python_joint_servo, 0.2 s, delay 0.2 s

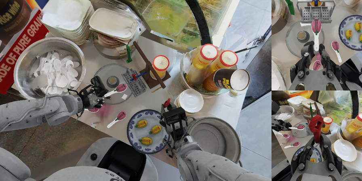R joints -137 83 100 -126 40 10 -62, 406 -28 227, 62 72 -30, 76 -65 0, 16. L joints -69 19 104 -130 38 13 -20, 338 229 111, 65 -38 -66, -50 -87 1, 15. Camera 240 13 891, 23 13 -96, 49 -87 0
right.servo_j([-2.393, 1.448, 1.743, -2.208, 0.701, 0.169, -1.089])
right.gripper.move(0.016)
left.servo_j([-1.211, 0.340, 1.817, -2.271, 0.663, 0.232, -0.356])
left.gripper.move(0.015)

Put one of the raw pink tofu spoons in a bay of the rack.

right.gripper.move(0.000)
left.servo_j([-1.529, 0.541, 1.989, -2.176, 0.754, 0.192, -0.553])
left.gripper.move(0.000)
